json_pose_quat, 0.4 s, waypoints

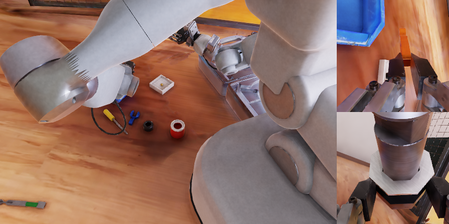R 535 125 312, 79 54 27, 40 -80 44, 52. L 452 296 177, 75 -32 -58, 36 -55 76, 9. Camera -350 484 867, 60 -26 -75, -40 -92 0
{"right": {"position": [0.535, 0.125, 0.312], "rotation": [0.048, -0.517, -0.310, -0.797], "gripper": 0.052}, "left": {"position": [0.452, 0.296, 0.177], "rotation": [0.327, 0.820, 0.346, 0.318], "gripper": 0.009}}

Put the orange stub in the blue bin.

{"right": {"position": [0.535, 0.127, 0.313], "rotation": [0.135, -0.539, -0.288, -0.780], "gripper": 0.011}, "left": {"position": [0.488, 0.325, 0.135], "rotation": [0.250, 0.854, 0.329, 0.316], "gripper": 0.000}}
